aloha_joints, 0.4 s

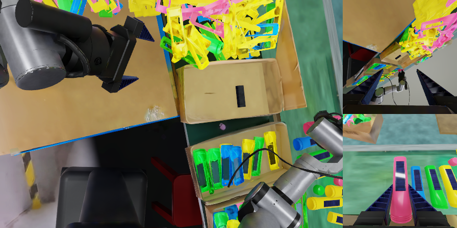R joints -24 -47 -35 -61 -3 67 -51, 327 -773 90, 19 -68 -71, -96 -28 0, 42. L joints -67 39 -30 -95 82 76 -33, 444 -52 263, 19 -65 -74, 86 -25 44, 98. Camera 297 27 853, 4 -26 -96, 7 -96 27
[-1.175, 0.686, -0.528, -1.653, 1.430, 1.320, -0.569, 0.94, -0.425, -0.817, -0.611, -1.061, -0.059, 1.175, -0.886, 0.41]

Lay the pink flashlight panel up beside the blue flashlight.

[-1.175, 0.686, -0.528, -1.653, 1.430, 1.320, -0.569, 0.95, -0.425, -0.807, -0.602, -1.033, -0.048, 1.141, -0.875, 0.24]
